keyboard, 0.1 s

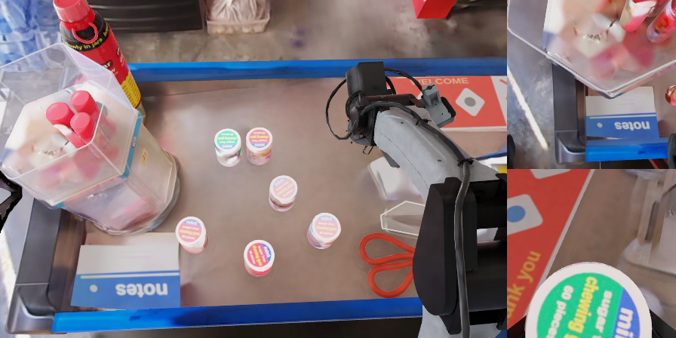R 306 644 353, 69 67 25, 36 -2 -93, 51. L -320 395 150, -1 88 47, 100 1 0, 98. Camera 711, 0 91 41, 100 0 0

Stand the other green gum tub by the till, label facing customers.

R> f1 x6
